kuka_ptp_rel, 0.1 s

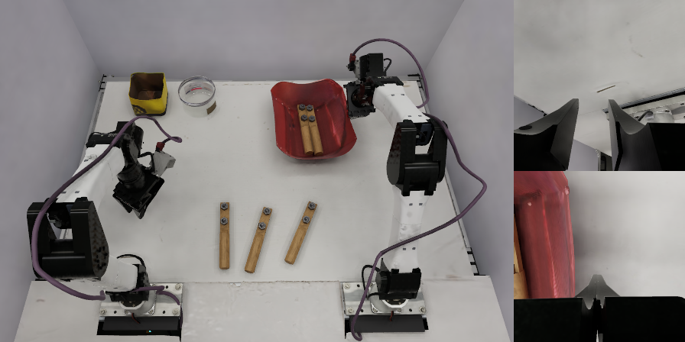R joints 1 130 106 -34 -1 0, 539 -285 74, 53 5 -85, 10 -99 0, 0. L joints 1 85 59 -63 0 35, 212 330 104, -1 1 -100, -51 -86 0, 34. Camera -164 18 978, 49 0 -87, -1 -100 0

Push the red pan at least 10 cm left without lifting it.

R: PTP_REL {A1 0.60, A2 0.20, A3 0.34, A4 -0.17, A5 0.30, A6 0.52}
L: GRIP(35.4)
